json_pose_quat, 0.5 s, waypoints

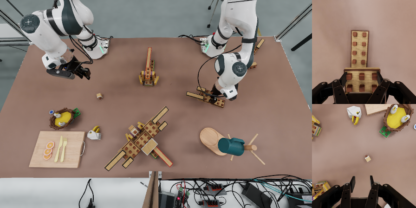R 412 -414 280, -1 0 -100, -21 -98 0, 43. L 463 413 85, -2 2 -100, 95 -32 -3, 78. Camera 827 28 939, -34 -2 -94, 0 100 -2
{"right": {"position": [0.412, -0.414, 0.280], "rotation": [0.002, -0.994, 0.106, 0.003], "gripper": 0.043}, "left": {"position": [0.463, 0.413, 0.085], "rotation": [0.013, -0.812, -0.583, 0.005], "gripper": 0.078}}

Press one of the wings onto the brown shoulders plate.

{"right": {"rotation": [0.000, -0.995, 0.103, 0.000]}, "left": {"position": [0.459, 0.401, 0.070], "rotation": [-0.001, -0.828, -0.561, -0.001], "gripper": 0.038}}
